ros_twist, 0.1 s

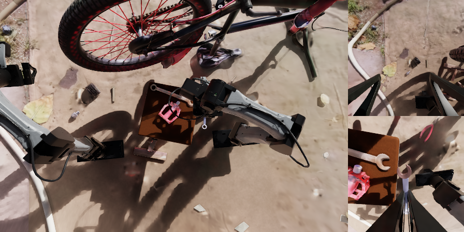R 101 -155 295, -2 -1 -100, -13 -99 1, 8. L 276 473 424, 50 1 -87, -2 -100 -2, 98. Camera -46 -21 1158, 16 -2 -99, -10 -100 0

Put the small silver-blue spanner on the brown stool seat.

right_twist: {linear: {x: -0.064, y: 0.110, z: -0.034}, angular: {x: -0.08, y: 0.06, z: -0.17}}
right_gripper: {position: 0.000}
left_twist: {linear: {x: 0.000, y: 0.000, z: 0.000}, angular: {x: 0.00, y: 0.00, z: 0.00}}
left_gripper: {position: 0.098}
